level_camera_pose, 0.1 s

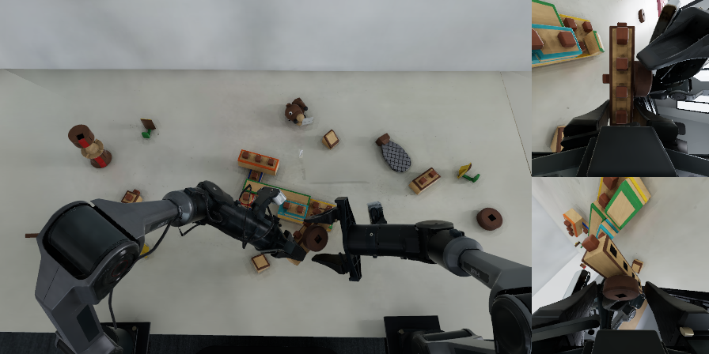R 98 734 200, -82 54 17, 20 56 -81, 76. L 57 758 179, 76 58 -28, 44 -78 -44, 31. Camera 849, 0 91 42, 100 0 0
R525684300418554517520556419076 L514690295576558472544422456031

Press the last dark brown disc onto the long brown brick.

R528681300418555517520556420076 L514690295576558472544422456000
